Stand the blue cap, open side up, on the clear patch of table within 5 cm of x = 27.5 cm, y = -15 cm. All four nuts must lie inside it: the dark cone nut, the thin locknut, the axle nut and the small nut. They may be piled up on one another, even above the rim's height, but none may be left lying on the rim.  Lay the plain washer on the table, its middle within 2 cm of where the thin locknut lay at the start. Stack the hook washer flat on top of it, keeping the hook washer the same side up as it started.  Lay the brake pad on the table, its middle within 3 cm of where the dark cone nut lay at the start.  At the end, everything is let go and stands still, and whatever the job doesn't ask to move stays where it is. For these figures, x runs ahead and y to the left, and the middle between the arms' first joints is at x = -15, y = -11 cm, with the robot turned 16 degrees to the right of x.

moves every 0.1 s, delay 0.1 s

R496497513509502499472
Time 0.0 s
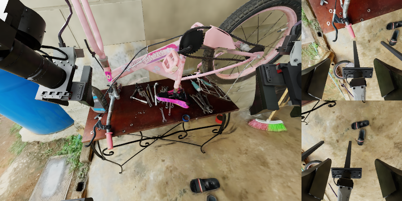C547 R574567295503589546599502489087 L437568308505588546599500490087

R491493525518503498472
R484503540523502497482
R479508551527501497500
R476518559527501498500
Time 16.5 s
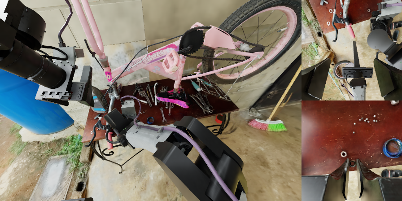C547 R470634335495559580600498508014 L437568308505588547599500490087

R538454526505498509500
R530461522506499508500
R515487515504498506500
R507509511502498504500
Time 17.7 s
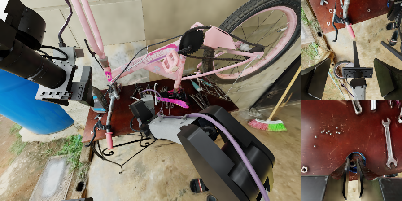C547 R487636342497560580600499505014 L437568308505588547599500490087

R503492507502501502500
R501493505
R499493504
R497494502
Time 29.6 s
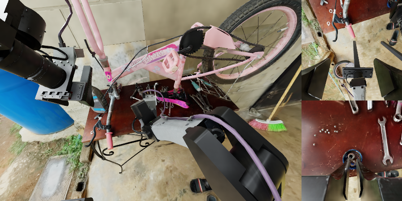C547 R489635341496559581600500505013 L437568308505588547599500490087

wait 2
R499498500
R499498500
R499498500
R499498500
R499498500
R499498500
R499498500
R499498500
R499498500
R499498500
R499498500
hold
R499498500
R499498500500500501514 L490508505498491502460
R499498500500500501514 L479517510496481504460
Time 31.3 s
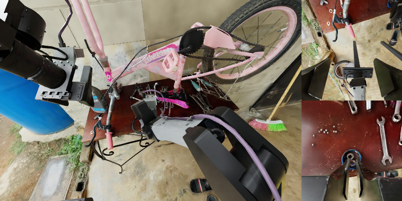C547 R490635341497558581600500504014 L437568308505588546600500490080

R499475500500500501510 L472535517491472503460
R499452500501499501500 L468549522487465501481
R506452492499497501500 L466560526484462498487
R512457486499495502500 L466564527483460496500
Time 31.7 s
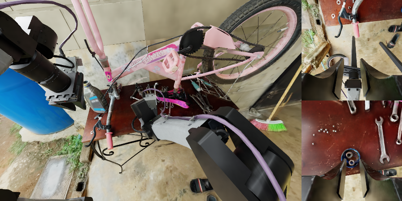C547 R490631340497559581600500504026 L431578311494593536599501514031

R527467482500494503500 L465560530485460493500
R541481479500494502500 L466556533487461490500
R555489475498494500500 L469555527484461486500
R558484474500493501500 L474554524483461483500
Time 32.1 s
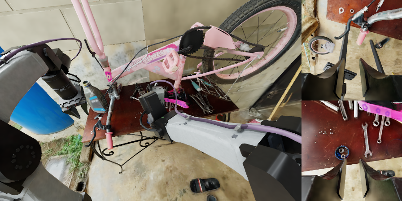C547 R500619336494557582600502506026 L420599320492599512586501551030

R559484468498492500500 L478555521484461480500
R559487463495491499500 L482556518483461479500
R556489463495491499500 L487555522489464480500
R556494461493491499500 L491554526495466482500
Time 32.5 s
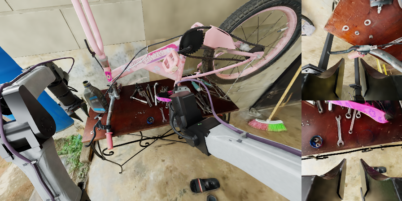C547 R524612327494557582600502506026 L408618329505600498561499580030

R550497462493492500500 L509542514498475486500
R544497466494492500500 L520531507500482490500
R534498471495492501500 L528522494498491492500
R528500474495493501500 L529514488497497494500
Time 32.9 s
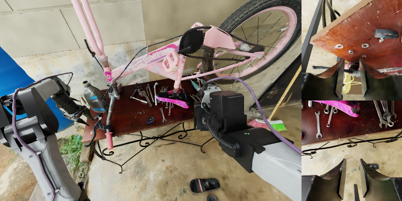C547 R545606319496556583600501504026 L408634331518598495539497592030

R521501480495494501500 L523508492497499496500
R516502484496496502500 L517507495497499496500
R509507493497497501500 L510501498498499496500
R504511501497498500500 L509499496498499496500
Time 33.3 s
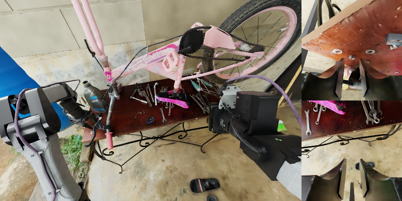C547 R555604316498556583600500502026 L413640329520598492539500592030

R498511502497498500500 L509499495497499496500
R497511502498497501500 L509499495497499496500
R497508502498497501500 L509499494497499496500
R496506502499497501500 L509499494497499496500
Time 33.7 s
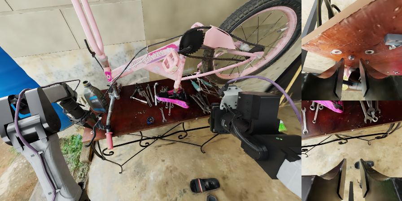C547 R556605316499557582600500502026 L413640330520598492539499592030

R497506502 L508499494497499496500
R497506502 L507500494497499497500
R497505502 L506500493497499498500
R497503501 L505500493497500498500
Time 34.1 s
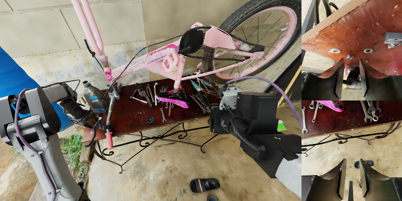C547 R556606316498558581600500502026 L414640330522597493538498593030

R498501501 L503499495
L501498498
hold
hold
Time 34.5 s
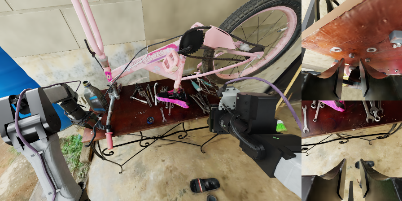C547 R555606316496558581600500504026 L415640328524597490538500593030

hold
hold
hold
hold
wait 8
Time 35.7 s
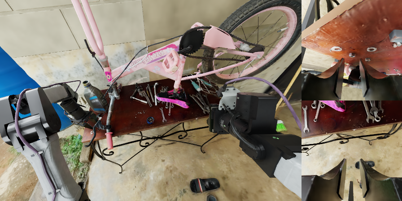C547 R555607316496558581600501504026 L415639328524597490538500593030

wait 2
L499503500
L499506500499499500500
L499509500
L500511500499499499500
L500513500
L500515500499499498500
L500515501
L500515502499499498500
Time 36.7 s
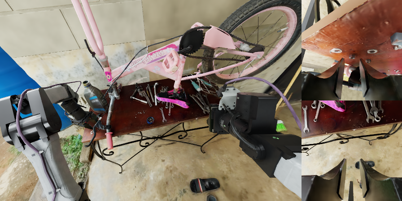C547 R555607316496558581600501504026 L415641328525596489537501593030

L500515502
L500515503
L499512503
L499511504
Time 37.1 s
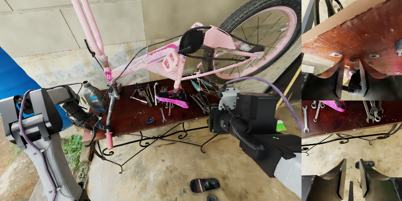C547 R555607316496558581600501504026 L416643328526596488537502593030

L499511504
L499511504
L498511504
L499511503
L500500500500500500500
L500500500
hold
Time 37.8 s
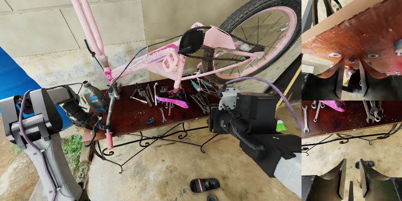C547 R555607316496558581600501504026 L416643328527596488537501593029

hold
L500500500500500500479
L500500500500500500479
L499500499500500500487
hold
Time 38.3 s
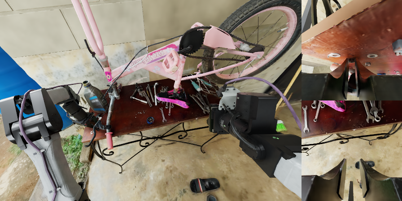C547 R555607316496558581600501504026 L416643328527596489537501593012

hold
hold
L499500499499500500505
hold
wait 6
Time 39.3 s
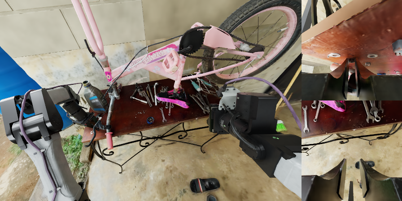C547 R555607316496558581600501504026 L416643328527596488537501593012

L499481494498501500500
L497463490496502499500
L485456490495503503500
L475456490494504507500
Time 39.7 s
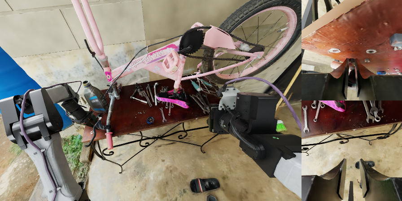C547 R555607316496558581600501504026 L415639329527596488538501592012

L476439497502501519500
L482423503509498528500
L495420506516496535500
L504414513525495541500
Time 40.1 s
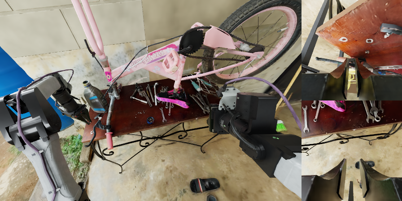C547 R555607316496558581600501504026 L408626331510599490539506592012

L521426503528492542500
L530445493527487540500
L545470481525484535500
L555484476525483530500
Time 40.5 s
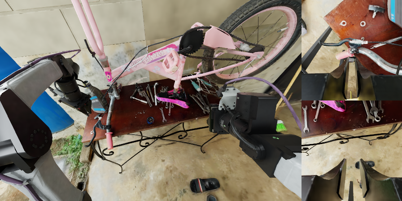C547 R555607316496558581600501504026 L420607327473596508538503593012

L565505472515484521500
L568518472506484513500
L573522489502482498500
L579523498499481487500
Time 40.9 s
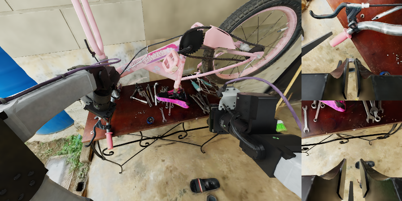C547 R555607316496558581600501504026 L447611319456589514534502594012

L584523517501481476500
L590520532504482468500
L582519534503484466500
L576520535502486466500
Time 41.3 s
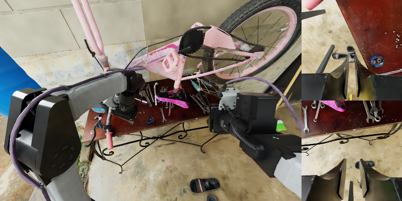C547 R555607316496558581600501504026 L471622324471596505521501598012

L559516532502488471500
L548512530502490475500
L527507529502495484500
L511504531502498490500
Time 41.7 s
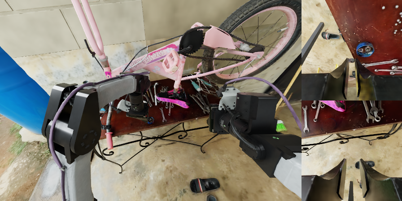C547 R555607316496558581600501504026 L486631332494600500511501599012

L503508524502499494500
L498514516502499496500
L501511505501499497500
L506507500501499498500
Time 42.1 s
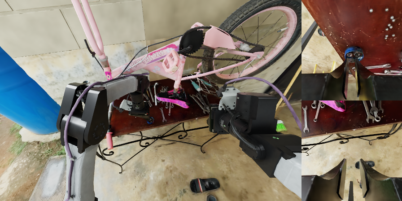C547 R555607316496558581600501504026 L487636339497600499509501600012

L506503498
L505501498
L504501498
L504501498
L504501498
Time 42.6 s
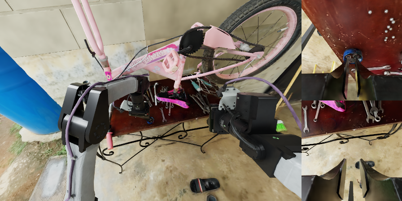C547 R555607316496558581600501504026 L487637339497600499509501600012

L504499499
L504497500
L503496501
L502496500
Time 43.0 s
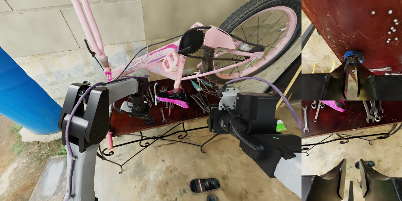C547 R555607316496558581600501504026 L487638338498600499508501600012

L501495501
L500495501
L500495501
L500495501
L500495501
L500495501
L500495501
L500495501
L500496501
L500496500
L500497500
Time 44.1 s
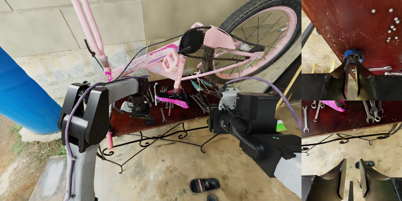C547 R555607316496558581600501504026 L488638339499600500508500600012

hold
hold
hold
hold
L500501499500500500518
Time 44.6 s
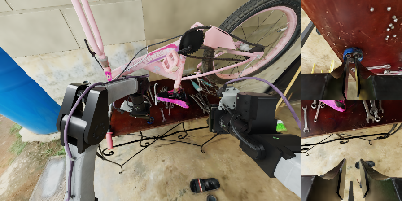C547 R555607316496558581600501504026 L488637339499600500508500600012

L500501499500500500518
L500501499500500500513
hold
hold
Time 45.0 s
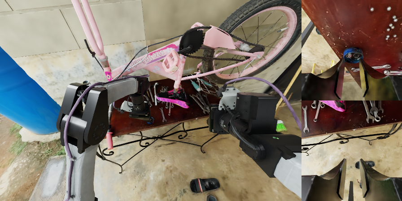C547 R555607316496558581600501504026 L488637339499600500508500600029

hold
L498485492499499500500
L496468484
L492467480503502504500
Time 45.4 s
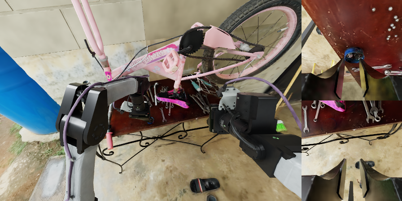C547 R555607316496558581600501504026 L488635338499600501508499600029

L488475477506504508500
L469488468502513517500
L449497463500521525500
L433494472504528530500
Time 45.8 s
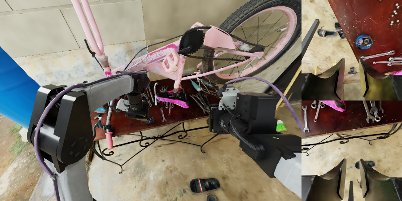C547 R555607316496558581600501504026 L485626330494600506514494599029

L423488478508532532500
L423481489511536530500
L423478498513538529500
L427478508513541526500
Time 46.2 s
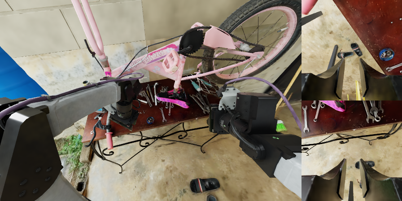C547 R555607316496558581600501504026 L466622318474595517544496590029

L430478514512543525500
L437477524513545521500
L443476532515548517500
L448476540517548516500
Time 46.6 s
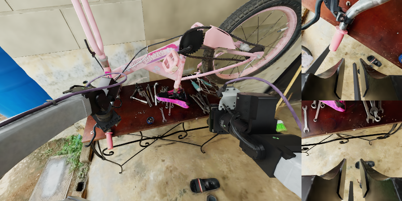C547 R555607316496558581600501504026 L445616316468587538575498566029

L453476545518549514500
L460483548519549513500
L465489550520549512500
L471500548521549510500
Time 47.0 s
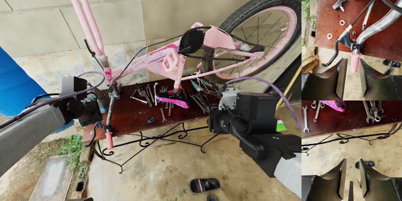C547 R555607316496558581600501504026 L427612323480578559595500532029

L475507548521549508500
L476506551523548507500
L476501553526548507500
L478502549527546504500
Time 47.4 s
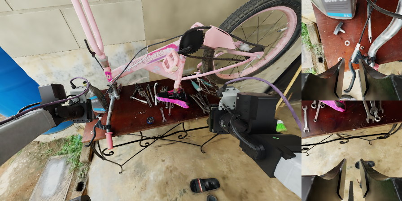C547 R555607316496558581600501504026 L416617331505569572600500493029

L479504547528545502500
L483510540524540498500
L488518531519536495500
L488520528515529495500
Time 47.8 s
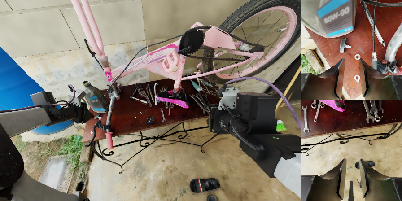C547 R555607316496558581600501504026 L409624341534557575591501458029

L488522525512523495500
L490526516509514497500
L493531509506507498500
L500524504503503497500
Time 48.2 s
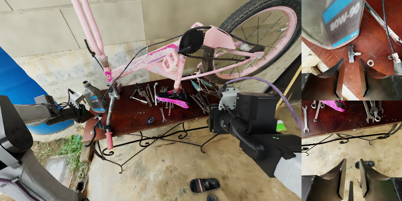C547 R555607316496558581600501504026 L405631348550549571581502442029

L503519503501502496500
L503515503501502496500
L501513503501501496500
L500513503501501496500
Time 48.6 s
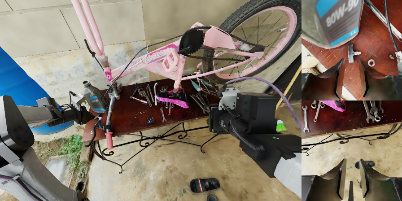C547 R555607316496558581600501504026 L405633348550549571581502441029

L501513502501501496500
L501514502501501496500
L501514502501501496500
L501512501500501497500
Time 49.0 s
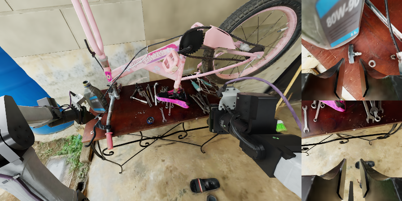C547 R555607316496558581600501504026 L405634348551548571581502441029

L500506501
hold
L499499501
hold
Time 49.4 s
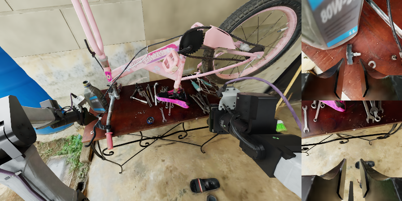C547 R555607316496558581600501504026 L406637348553547571580500440029

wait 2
L498503500
L496505500
L496504501
L495504502
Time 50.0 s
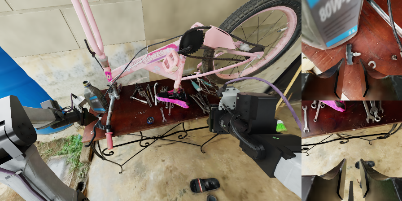C547 R555607316496558581600501504026 L406638348553547571580499440029

L495504503
L494504503
L494505504
L494504503
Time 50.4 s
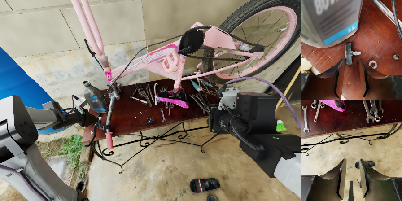C547 R555607316496558581600501504026 L406640348554547570580497440029

L494504503
L500500500500500500500
L500500500
hold
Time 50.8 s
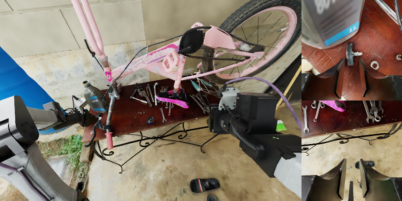C547 R555607316496558581600501504026 L406641349554546571580498440029

hold
L500500499500500500471
L500500499500500500471
L500500499500500500485
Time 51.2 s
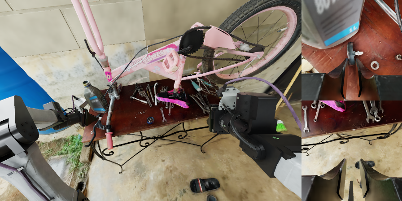C547 R555607316496558581600501504026 L406641349554546571580499440013

L500501499499500500489
L500501499499500500489
L500501499499500500489
hold
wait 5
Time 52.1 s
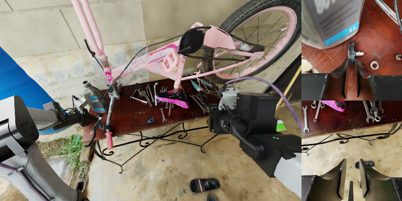C547 R555607316496558581600501504026 L406641349554546570580498440012

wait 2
L496480499501500502490
L493460498503501503490
L488453491502495502490
L482448485504490502490
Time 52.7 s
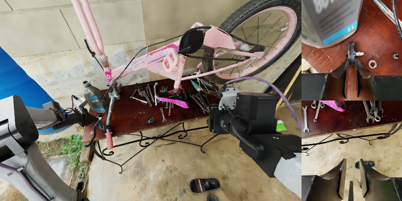C547 R555607316496558581600501504026 L406640347555547569580496440012

L482440489509476503490
L487441493511464502490
L497443490512455500490
L499438490515450500490
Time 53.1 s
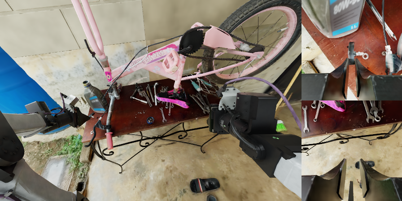C547 R555607316496558581600501504026 L404628340538546580591497459012

L504441485515446500490
L503445481515443501490
L505457476512441502490
L506468469509438502490
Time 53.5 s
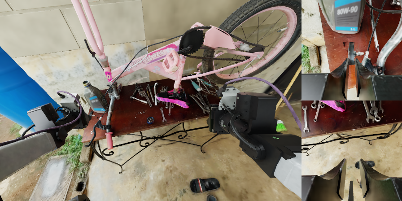C547 R555607316496558581600501504026 L413617332499543590600499501012

L514473474509438502490
L520477478509438502490
L533487481508441503490
L547486486510444505490
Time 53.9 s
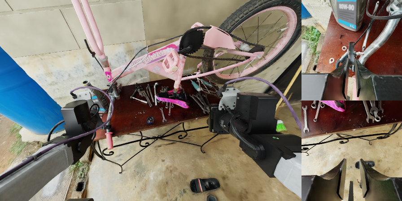C547 R555607316496558581600501504026 L428614327464543583592503539011

L551490494512448505490
L548496496512453505490
L529514500509457501490
L523528505506461498490
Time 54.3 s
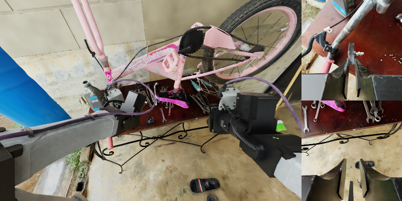C547 R555607316496558581600501504026 L452617330437545564573504569011

L513538511505469496490
L502542510503477496490
L489535501504486498490
L489528502506492500490
